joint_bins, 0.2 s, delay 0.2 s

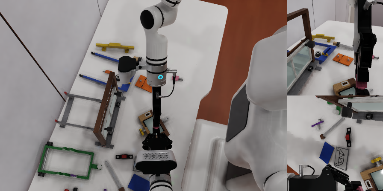R joints 96 86 -29 77 37 36 -47, 260 12 114, -19 57 -80, 25 -76 -60, 14. L joints -21 -76 -18 -93 -8 -15 150, 253 36 87, 27 -82 -51, -95 -32 1, 5. Camera 227 260 949, 11 -36 -93, -96 -29 0

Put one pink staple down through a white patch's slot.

128 128 128 128 128 128 128 47 128 128 128 128 128 128 128 0
